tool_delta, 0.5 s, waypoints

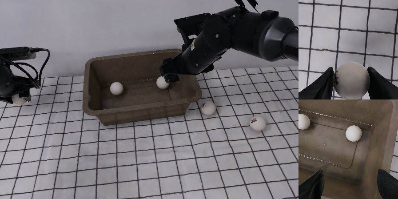R 61 398 463, -25 84 48, 91 4 41, 62. L -378 481 475, -11 93 34, 98 5 19, 39. Camera 544, -3 73 69, 100 4 0

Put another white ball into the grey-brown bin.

R378627455484472521501 L509669405492504517495
